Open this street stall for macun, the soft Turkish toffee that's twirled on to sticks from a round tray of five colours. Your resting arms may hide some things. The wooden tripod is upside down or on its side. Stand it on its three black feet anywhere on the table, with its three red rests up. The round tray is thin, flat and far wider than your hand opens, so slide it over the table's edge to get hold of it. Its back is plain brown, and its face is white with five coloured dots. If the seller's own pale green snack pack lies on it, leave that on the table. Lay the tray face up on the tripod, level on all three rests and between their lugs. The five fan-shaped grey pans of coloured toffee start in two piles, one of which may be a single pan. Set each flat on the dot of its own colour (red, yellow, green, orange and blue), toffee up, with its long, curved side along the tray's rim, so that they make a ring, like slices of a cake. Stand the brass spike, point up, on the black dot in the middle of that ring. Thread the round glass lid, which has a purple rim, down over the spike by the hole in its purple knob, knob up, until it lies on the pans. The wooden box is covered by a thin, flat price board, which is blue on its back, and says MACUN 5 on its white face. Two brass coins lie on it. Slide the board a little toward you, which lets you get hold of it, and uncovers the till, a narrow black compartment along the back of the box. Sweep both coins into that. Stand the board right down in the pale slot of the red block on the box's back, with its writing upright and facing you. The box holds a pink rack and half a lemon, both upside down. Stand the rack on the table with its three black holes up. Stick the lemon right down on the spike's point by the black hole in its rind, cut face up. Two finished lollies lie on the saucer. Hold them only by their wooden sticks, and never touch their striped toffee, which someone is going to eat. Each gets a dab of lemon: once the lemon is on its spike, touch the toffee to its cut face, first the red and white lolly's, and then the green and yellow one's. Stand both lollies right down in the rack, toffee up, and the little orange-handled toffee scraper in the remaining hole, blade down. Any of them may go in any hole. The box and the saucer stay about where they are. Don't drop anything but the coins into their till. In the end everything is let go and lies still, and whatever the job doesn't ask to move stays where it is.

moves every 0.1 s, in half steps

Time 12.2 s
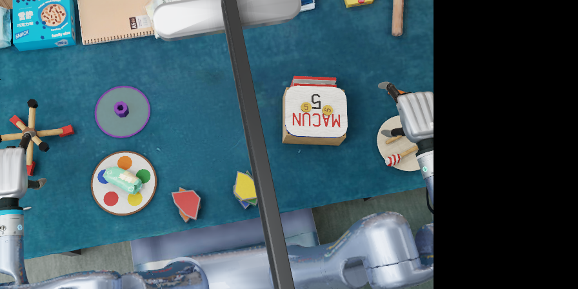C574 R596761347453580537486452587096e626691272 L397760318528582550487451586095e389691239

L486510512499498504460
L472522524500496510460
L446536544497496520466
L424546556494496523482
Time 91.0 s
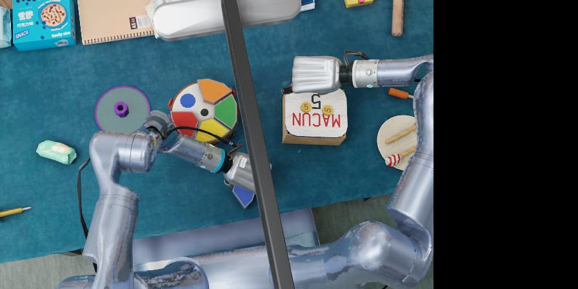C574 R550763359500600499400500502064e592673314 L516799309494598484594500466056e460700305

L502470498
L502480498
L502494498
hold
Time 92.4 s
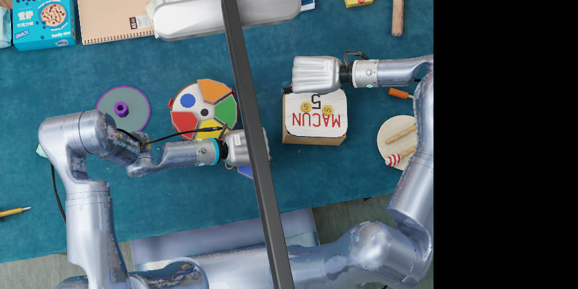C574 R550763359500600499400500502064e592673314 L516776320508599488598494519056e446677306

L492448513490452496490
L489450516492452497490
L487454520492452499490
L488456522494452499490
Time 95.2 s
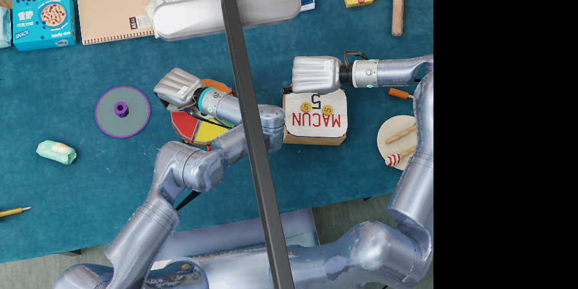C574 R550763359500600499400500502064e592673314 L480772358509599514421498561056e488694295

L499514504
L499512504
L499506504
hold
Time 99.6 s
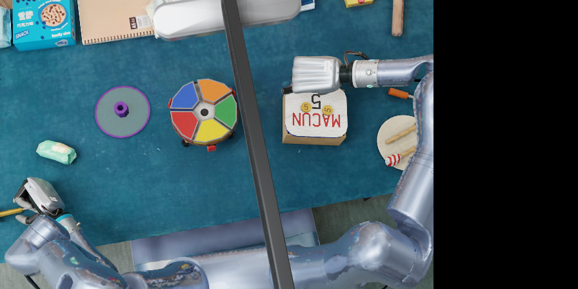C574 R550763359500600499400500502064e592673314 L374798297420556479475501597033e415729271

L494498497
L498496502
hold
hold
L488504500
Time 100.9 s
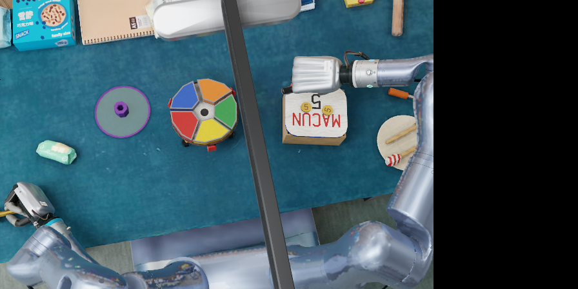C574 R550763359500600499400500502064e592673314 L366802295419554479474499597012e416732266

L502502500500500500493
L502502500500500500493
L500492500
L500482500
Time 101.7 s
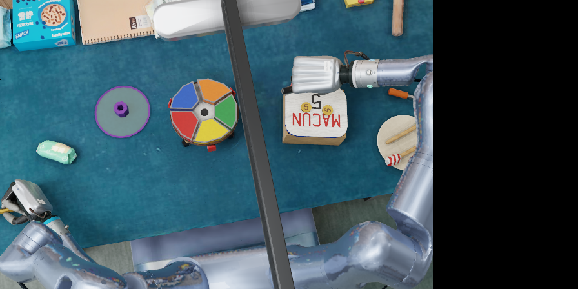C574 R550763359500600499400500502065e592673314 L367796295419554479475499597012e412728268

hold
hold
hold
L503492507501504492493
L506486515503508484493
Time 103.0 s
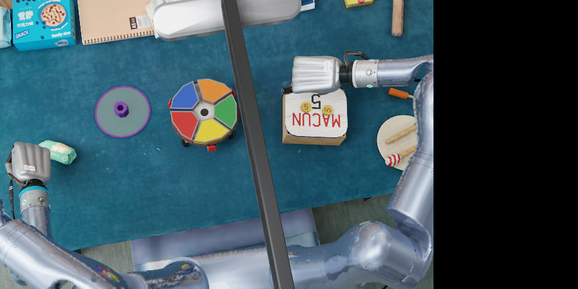C574 R550763359500600499400500502065e592673314 L388778315464593498500503600012e401684279

L591454552496510463493
L597454553498510463493e520408503
L601456553498508465493e522418500
L603456552495506467493
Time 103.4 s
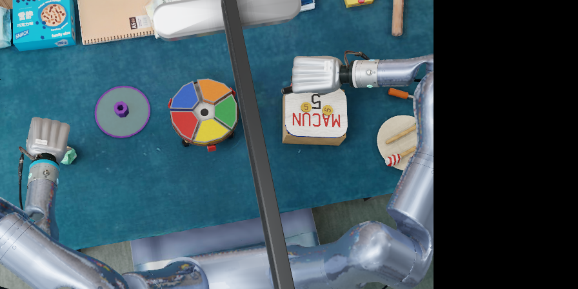C574 R550763359500600499400500502065e592673314 L404770325487599497505503600012e404668281

L609456555497508467493
L609458553497508467493
L609462551497506469493
L613462549497504469493
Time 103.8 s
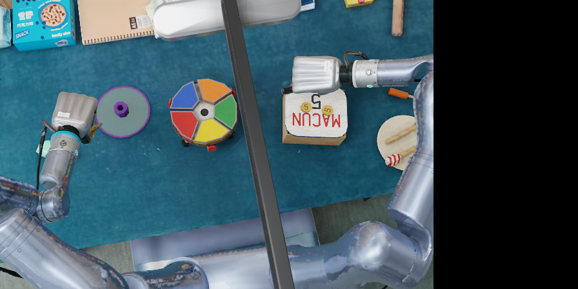C574 R550763359500600499400500502065e592673314 L429760337514599495509504600012e412656282

L618464548497504469493
L618466548499504469493
L616472546501502470493
L619476542499502469493
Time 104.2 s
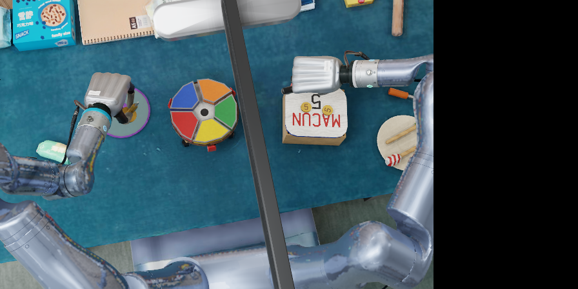C574 R550763359500600499400500502065e592673314 L449755345533594494510503599012e418653285

L622484536499502469493
L622488536501502468493
L619502528502502466493
L616512523502502466493
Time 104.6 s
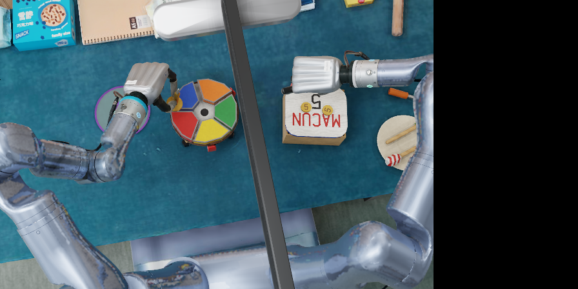C574 R550763359500600499400500502065e592673314 L477754351558581492511502599012e423661294

L596528508501502468493
L577536501503502470493
L536540500501500484493
L509534506
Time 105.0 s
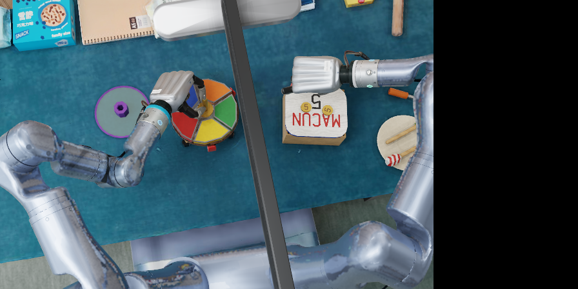C574 R550763359500600499400500502065e592673314 L491762351570571490514500599012e424675299

L499516508
L499504504
L499498504
hold
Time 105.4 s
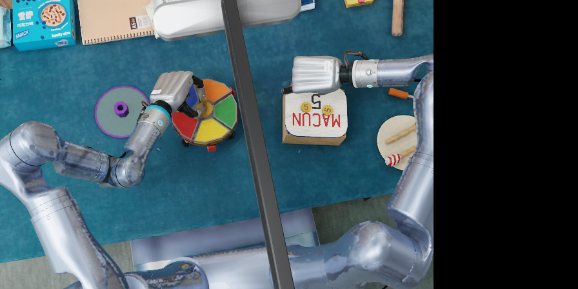C574 R550763359500600499400500502065e592673314 L491764352570571491513500599012e425678300

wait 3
L498498502504500501493
L498508502
L498520500
L498524500
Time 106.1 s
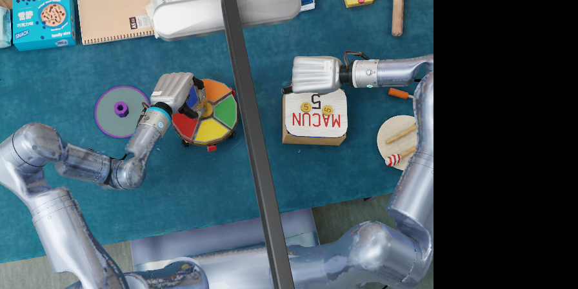C574 R550763359500600499400500502065e592673314 L491766352570571492513498599012e425680300

L498524502
L498522502
L498518502
L498510502
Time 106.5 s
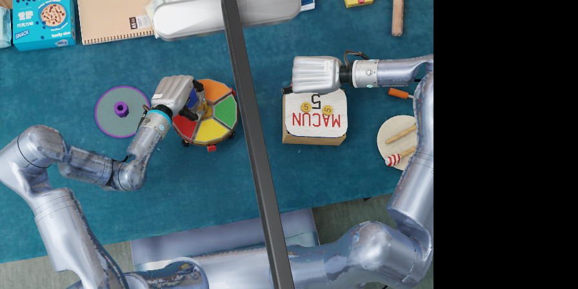C574 R550763359500600499400500502065e592673314 L490770352570571492513498599012e425684300

hold
hold
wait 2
L500500500500500500527
L500500500500500500527
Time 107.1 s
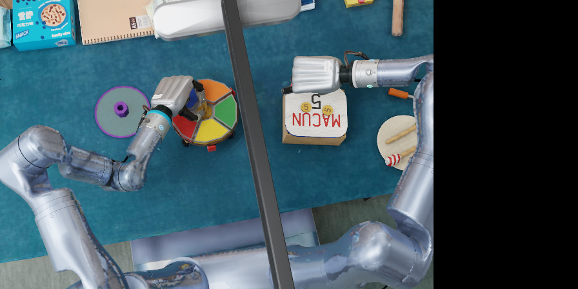C574 R550763359500600499400500502065e592673314 L490770352570571492513498599014e425684300

L500500500500500500516
L500500500500500500505
hold
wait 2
L490490500
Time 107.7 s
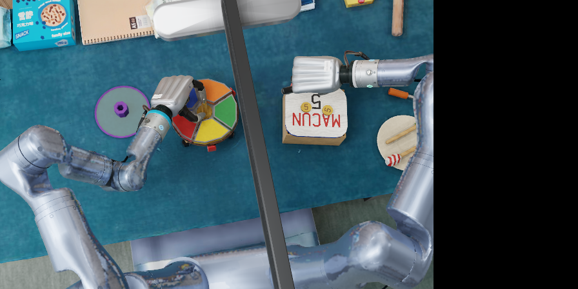C574 R550763359500600499400500502065e592673314 L490769352570571493513498599027e424683300

L480480501
L463464502
L453452500
L415480510499498506523
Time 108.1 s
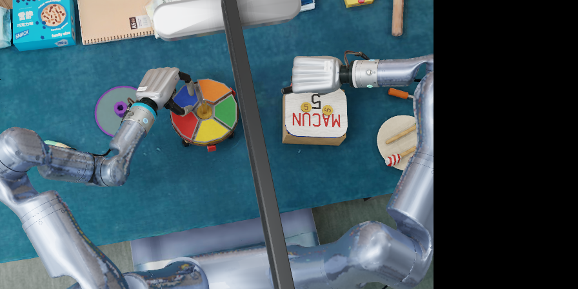C574 R550763359500600499400500502065e592673314 L481761354569572493513496599032e418676296

L386516514500496512523
L367554520502494514513
L370568525506494513505
L368584523504494515500
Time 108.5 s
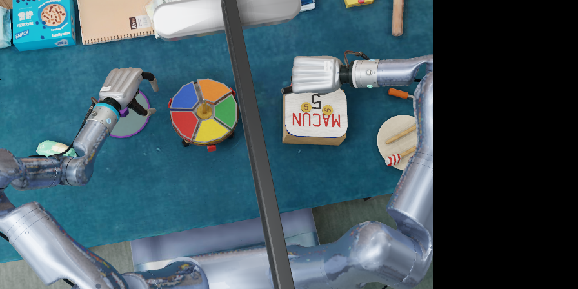C574 R550763359500600499400500502065e592673314 L460769357564576496512495599046e409680290

L370584525503494517500
L374584528501494518500
L380584527501494518500
L415566522497496518500
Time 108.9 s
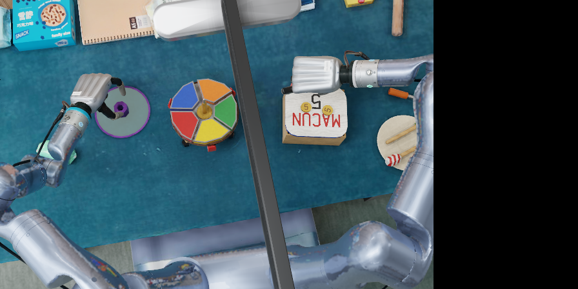C574 R550763359500600499400500502065e592673314 L437786362557582499510495599046e407693287

L447546515491496517500
L480518511494498509500
L494506501
hold
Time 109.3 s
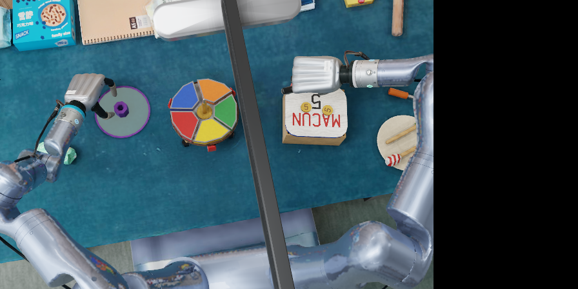C574 R550763359500600499400500502065e592673314 L431792364551586497508499600046e409696288

hold
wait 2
L506514499
L512526498500502502500
L517528497
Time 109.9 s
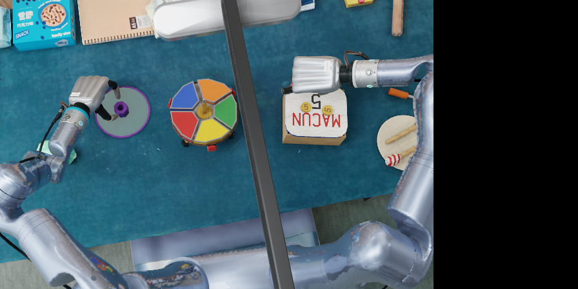C574 R550763359500600499400500502065e592673314 L433796363550586496509500600046e410699288

L512524500
L510520502
L508516501
L502508502500500500472
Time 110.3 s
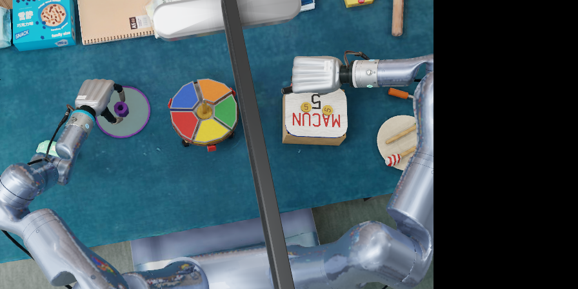C574 R550763359500600499400500502065e592673314 L435800363550586496509500600041e411702289

L500502502500500500472
L498500502500500500489
L500500500500500500490
L500500500500500502490
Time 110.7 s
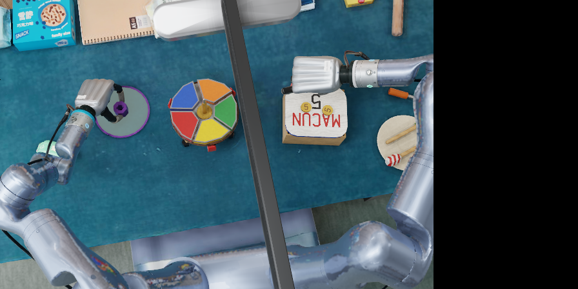C574 R550763359500600499400500502065e592673314 L435800363550587496509500600036e411702289

L500500500500500500490
L500492500
L500484500
L500474502
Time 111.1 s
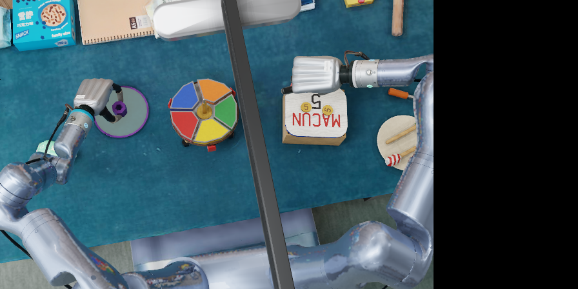C574 R550763359500600499400500502065e592673314 L434798363549587495509500600036e411701289

L504470503
L504482503
L506494501
L504498501
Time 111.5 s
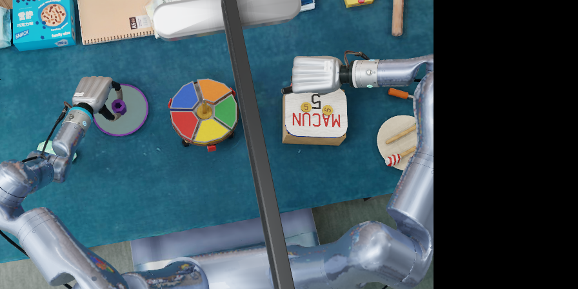C574 R550763359500600499400500502065e592673314 L434795363550587495509500600036e410697289

L504498503
L502498502
L502498502
L502498502
L502498502
L502498502
L502496502
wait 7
L506478501498498498490
L512456502497498493490
L532422503496498489490
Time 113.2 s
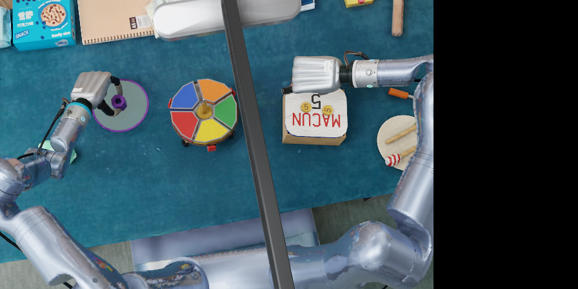C574 R550763359500600499400500502065e592673314 L436788364552585496507501600036e409690289

L545402497492498487490
L570392491494500487490
L582396483496500489490
L600404474498502489490
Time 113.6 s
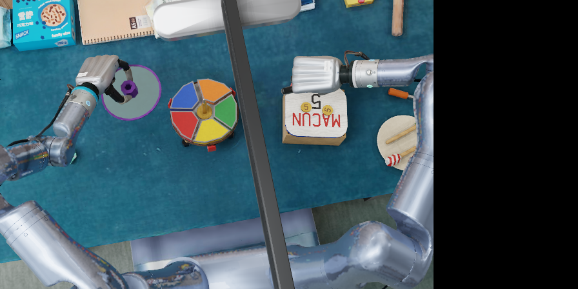C574 R550763359500600499400500502065e592673314 L448765363559581495504502600036e412670289

L604410471501502492490
L613422464505504497490
L616432462506504501490
L624444460505508505490
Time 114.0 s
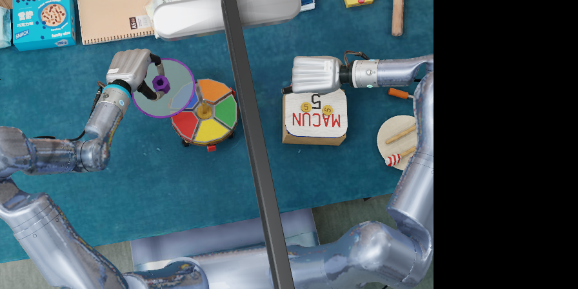C574 R550763359500600499400500502065e592673314 L470749358559580498505499600036e424656292

L626452460507508509490
L613478466504512513490
L598500472499516516490
L551518488498510512490
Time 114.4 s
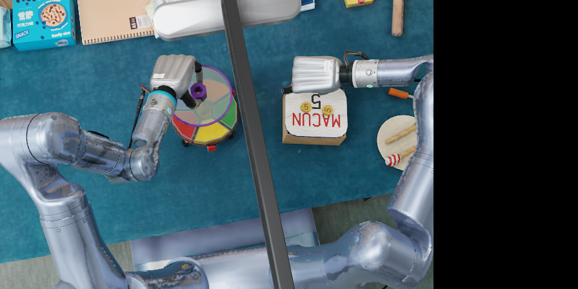C574 R550763359500600499400500502065e592673314 L490746352551586495512498599036e441651296

L522524500499506504490
L497520506
L497508504
hold
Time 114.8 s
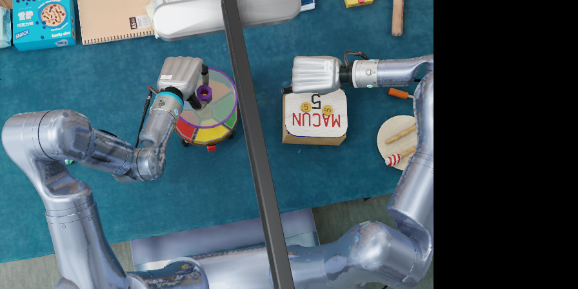C574 R550763359500600499400500502065e592673314 L491749352550586494513499599036e443653297

hold
hold
L496500499502500502490
L494500499503500505490
L498510498
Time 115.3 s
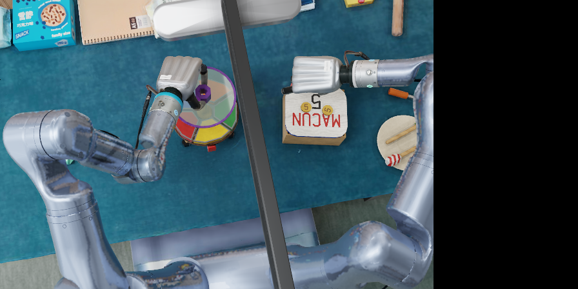C574 R550763359500600499400500502065e592673314 L491749352549587496513498599036e443654298

L500520498
L500522498
L498520502
L498522502
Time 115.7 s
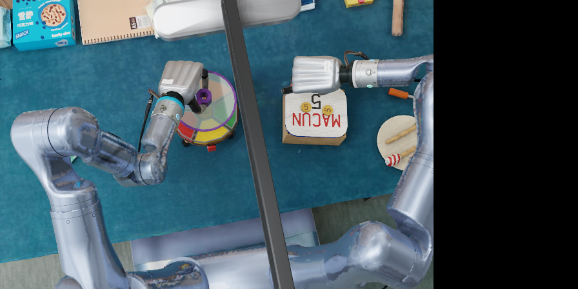C574 R550763359500600499400500502066e592673314 L491753352548587495514498599036e444657300

L498522502
L498524502
L500526502
L498534502
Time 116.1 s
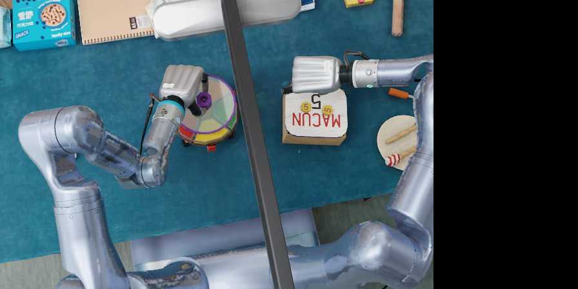C574 R550763359500600499400500502066e592673314 L491759352548587495514498599036e445663302

L498538502
L498536502
L498532502
L498522502
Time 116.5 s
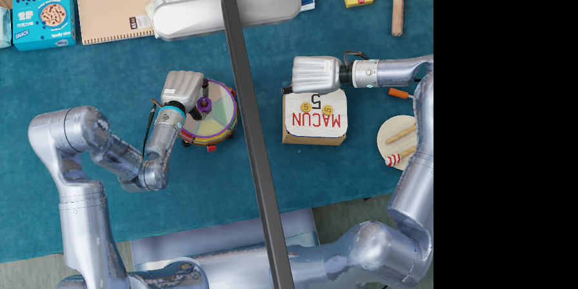C574 R550763359500600499400500502066e592673314 L491765352548587495514498599036e445669304

L498518502
L500508502
hold
hold
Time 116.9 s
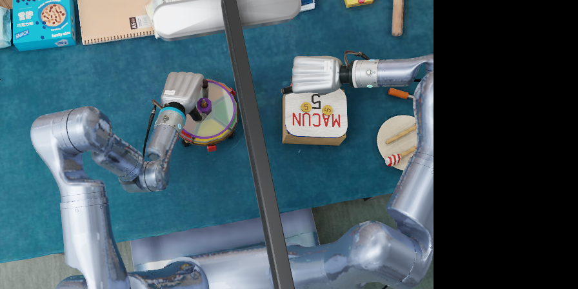C574 R550763359500600499400500502066e592673314 L491767352548587496513498599036e445671305

hold
L498502500498500500524
L498502500498500500524
L500502500500500500512
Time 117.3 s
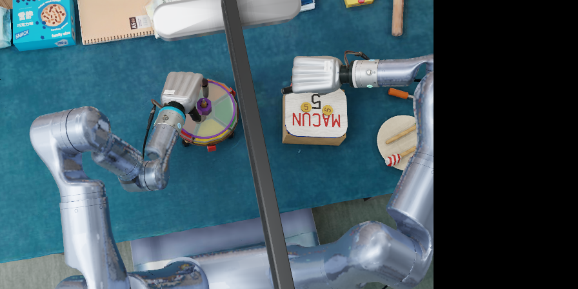C574 R550763359500600499400500502066e592673314 L491767352549587495513498599047e445671305

L500502498500500500505
L500502498500500500505
hold
R509510508508500501482 L492488499
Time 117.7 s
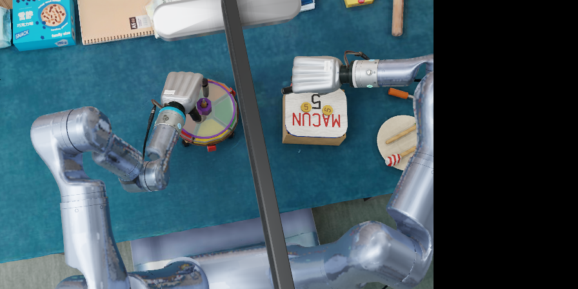C574 R550764360500600500400500502064e593674314 L490767352549587496513497599048e445670304

R515520517514502500482 L486474500
R527534531520504499492 L472452499
R537542549529504499500 L464438496
R544550552529506497500 L470436499
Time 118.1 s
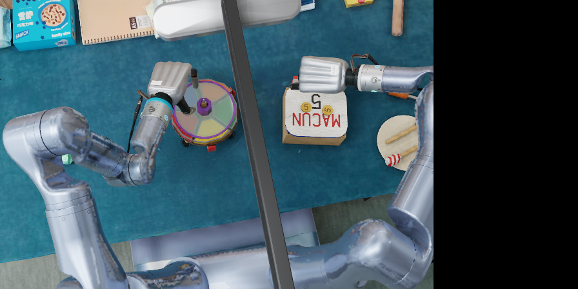C574 R557771367502598518400501503053e596682313 L484755354549587497513496599048e439661300

R542548552531504497500 L481444495
R527538533524504500500 L493470493
R512530514517502505500 L499494494
R501514506510500504500 L504506490
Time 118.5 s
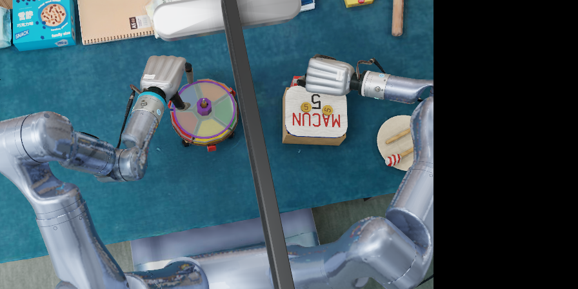C574 R562778374502594534400501505052e599694311 L482750353549587496513497599048e437654296

L503502496
L501502496
R500496502
R500496502 L503502496
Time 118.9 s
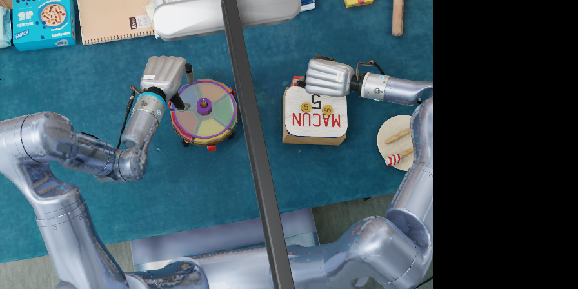C574 R562778373502594534400500505052e599695311 L482750353549587496513497599048e437654296

hold
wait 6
R500512500498502500500
R500524500
R500530498
